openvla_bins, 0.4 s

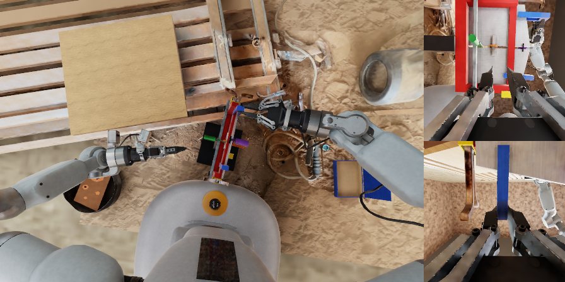R 86 -94 745, -95 -21 25, -24 97 -9, 14. L -98 26 858, 99 -12 7, 6 -9 -99, 19. Camera 1233, 0 -8 -100

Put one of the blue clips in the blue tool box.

130 125 95 129 128 128 0 128 128 128 128 128 128 56
